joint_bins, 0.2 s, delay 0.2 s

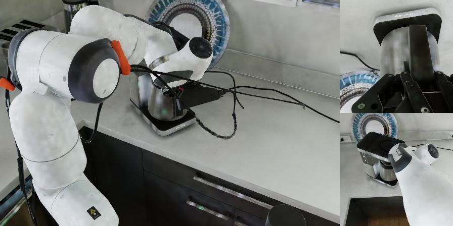R joints -50 -4 16 -134 48 143 -90, 268 513 171, -15 51 -85, -95 -32 -3, 30. Camera 193 -501 909, 4 78 -63, 100 -5 0

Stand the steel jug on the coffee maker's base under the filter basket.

128 129 128 127 130 130 126 0
